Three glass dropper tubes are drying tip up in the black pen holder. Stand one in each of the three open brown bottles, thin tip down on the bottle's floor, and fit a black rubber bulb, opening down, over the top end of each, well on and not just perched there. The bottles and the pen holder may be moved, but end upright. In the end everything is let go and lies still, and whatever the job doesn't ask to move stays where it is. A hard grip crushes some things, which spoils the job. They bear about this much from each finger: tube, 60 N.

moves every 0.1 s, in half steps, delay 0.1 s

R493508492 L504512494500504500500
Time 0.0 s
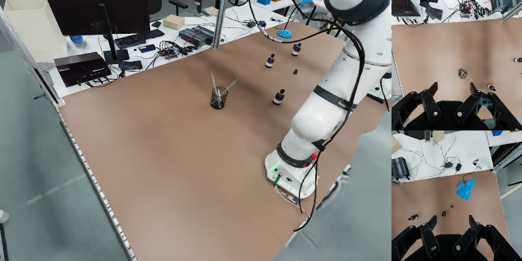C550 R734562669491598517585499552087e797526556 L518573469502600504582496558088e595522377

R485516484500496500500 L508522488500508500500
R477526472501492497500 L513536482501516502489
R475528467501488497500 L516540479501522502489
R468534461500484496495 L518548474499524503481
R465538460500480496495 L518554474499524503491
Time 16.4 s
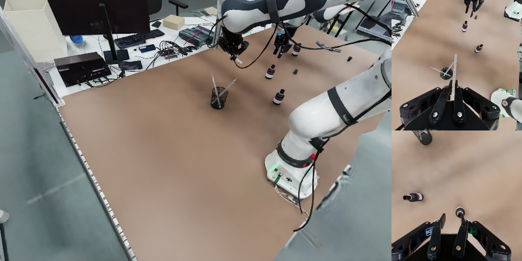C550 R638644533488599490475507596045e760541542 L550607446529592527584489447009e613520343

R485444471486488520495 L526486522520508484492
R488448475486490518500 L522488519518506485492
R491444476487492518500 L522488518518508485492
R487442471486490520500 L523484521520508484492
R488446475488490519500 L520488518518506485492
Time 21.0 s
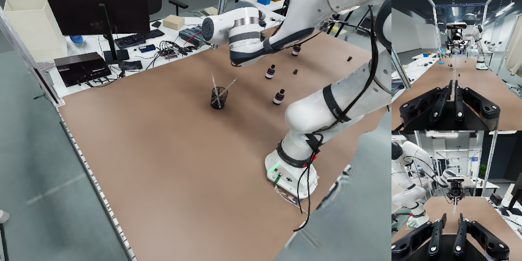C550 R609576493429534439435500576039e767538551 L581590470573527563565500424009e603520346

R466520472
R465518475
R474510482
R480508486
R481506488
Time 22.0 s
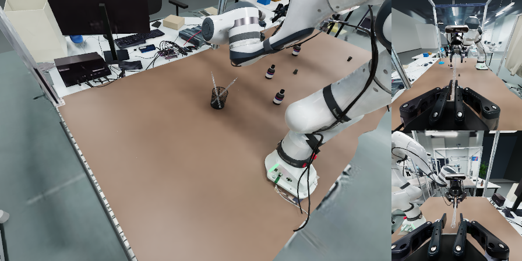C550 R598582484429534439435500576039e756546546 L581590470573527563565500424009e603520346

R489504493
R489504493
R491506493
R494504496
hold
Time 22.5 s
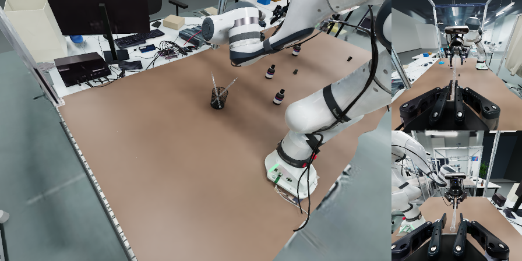C550 R596583482429534439435500576039e754548545 L581590470573527563565500424009e603520346

R498500501500502500460
R498502501500502500460
R499502498500502500463
R500500500500500500474
R500500500500500500485
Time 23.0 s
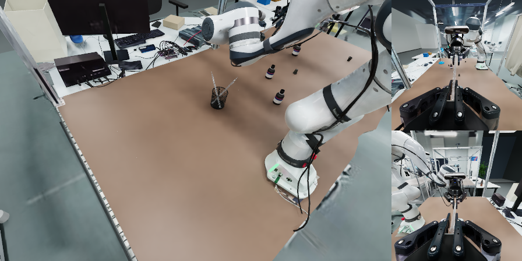C550 R596583482428534440436500577012e754548544 L581590470573527563565500424009e603520346

R501500497500500500490
R501500497500500500490
R501500497500500500490
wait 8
L498500501500500500520
L498500501500500500520
L498500501500500500520
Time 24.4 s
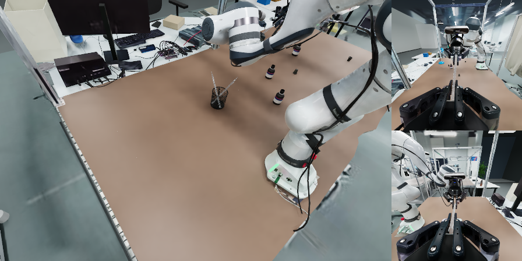C550 R596583482428534440436500577010e754548544 L581590470573527563565500424014e603520346

R498500505 L502500499499500498510
R497500508
R498500505
hold
hold
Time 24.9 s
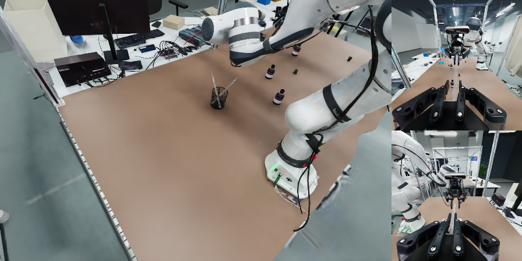C550 R596583482428534440436500577010e754547545 L581590470573527563566500425029e603520346

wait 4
R509494507 L491504493
R519490516 L481508484
R535490525 L468516472
R546492525 L462518467
R550506513505498496490 L460524474
R550518502511498494490 L464526484496502501500
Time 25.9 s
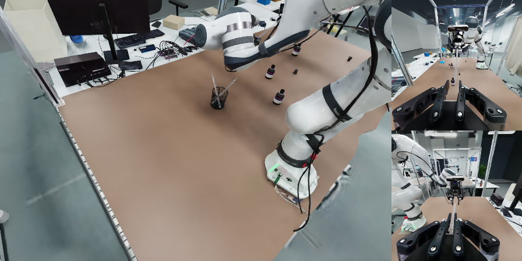C550 R602581487428534440436500577010e759543547 L574594464572526564566500425029e602520348

R546526491518498487490 L472526494488500502500
R542528493525500480490 L477522496481498501500
R540528493529500476490 L479520495471492502500
R538530492528500477490 L479524495465490503500
R534536494528498477490 L480520499463490505500
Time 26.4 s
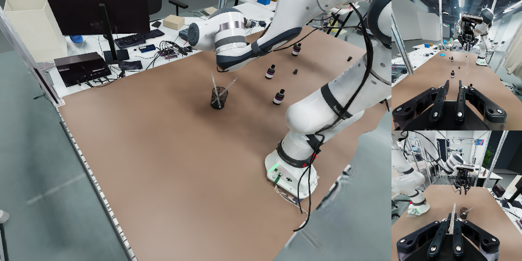C550 R614587484435554447434494575010e768534539 L567600463570537561569488428029e600520352

R533534496528498477490 L480520499465488503500
R532528494528498477490 L478522500465486503500
R531526492526498479490 L480522499465486505500
R530526495525498480490 L481522501464484507500
R529528498524498478490 L481520501466484506500
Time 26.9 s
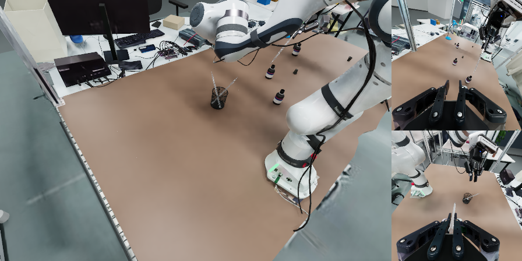C550 R622595481449577460429490570010e770531531 L562607463562557554577469444029e602519353

R531524497524498478490 L481522501466482506500
R528522496524498478490 L478522500466480506500
R526524495525498480490 L479524501467480508500
R524524495523498481490 L480524503469480508500
R524522495520498480490 L477522502469478508500
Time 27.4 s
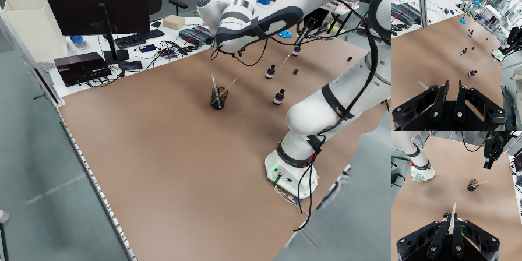C550 R630602478466591477424489565010e768533527 L557613463550575543586460470029e603519354

R525522497520496480490 L477522502471478509500
R523522498520496480490 L477522502472476511500
R522522496521498481490 L478524504472476511500
R520524497521498481490 L478524504472476511500
R518522497519498482490 L478522504473474512500
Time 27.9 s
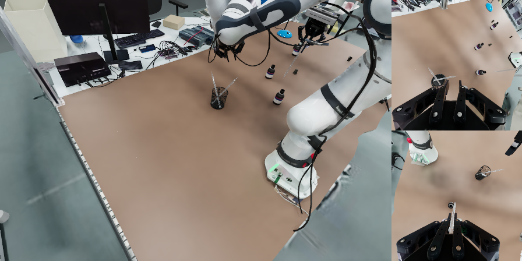C550 R637609476484598492420492559010e761538523 L552619464536588531592462500029e604519358

R515522501515498484490 L477520502473474514500
R512522504514498486490 L480520503475474514500
R508522503509500490490 L476522505476474516500
R505520502507500495490 L476524505476472516500
R502516506 L478522504479472517500
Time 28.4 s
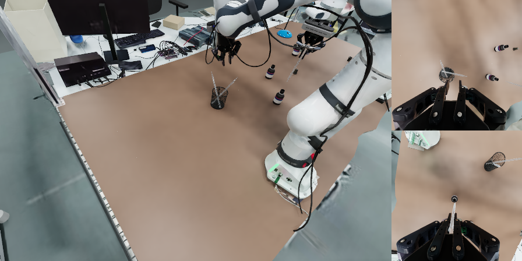C550 R641615475496600503417496556010e755545518 L547625464520597517592476530029e603519364

R502514506 L478520504481472518500
R500512504 L477522502481474518500
R500512506 L482522504481474518500
R500508506 L482524504487480516500
R500508506 L485522506493488511500
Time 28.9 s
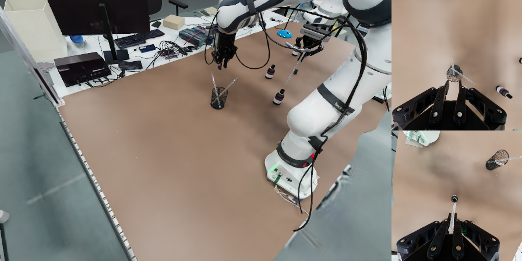C550 R641619475497600504417495555010e754545518 L543632465504600502584495554029e602520370

R500504506 L490514502498492505500
R500502504 L494510500
R500502504 L496510501
R500502506 L497514503
R500502506 L497512503
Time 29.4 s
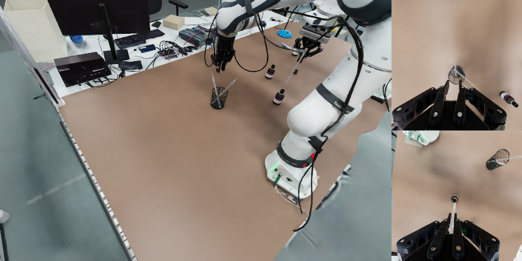C550 R641620475497600504417495555010e754545518 L542636465501600500582499558029e601520372

R500502506 L497510503
R500502506 L498510501
R500502504 L498510501
R500500506 L499504503
R500498506 L497498503
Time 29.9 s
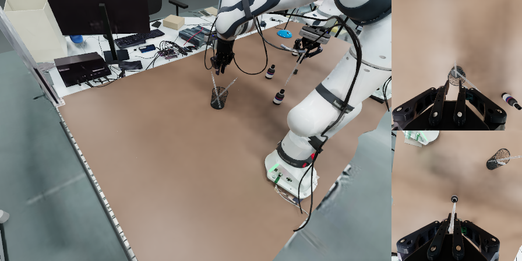C550 R641621475497600504417495555010e754545518 L542639465501600500582500558029e600521374

R500498506 L497498503
R500498506 L497498503
hold
hold
hold
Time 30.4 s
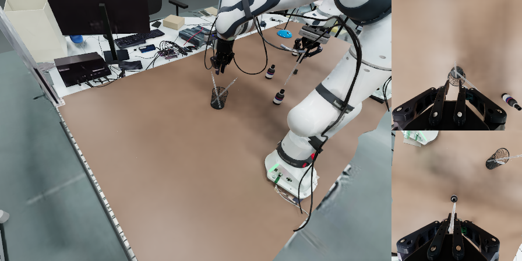C550 R641621475497600504417495556010e754545518 L541639465500600500582500558029e600521374

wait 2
R499506496 L499504503
R499510492 L496508506
R497512493 L497510508
R495512491 L495510508
R495512493 L497508508
R496510491 L496508506
R497510493 L497508508
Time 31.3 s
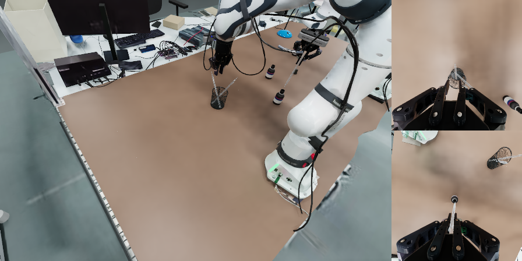C550 R641624474497600504417495556010e754546518 L540641467500600500582500558029e599521377

R495512493 L497510508
R496512495 L497508508
R496514495 L498510507
R497512497 L498510507
R497512499 L498510505
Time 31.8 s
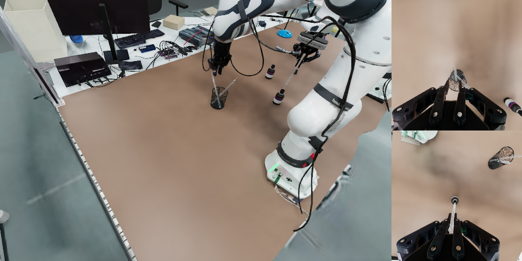C550 R641626473497600504417495556010e753547517 L539644468500600500581500558029e598522379

R497514499 L496510506
R497514499 L497508508
R497512499 L498508507
R496514500 L500510506
R496514500 L500512504
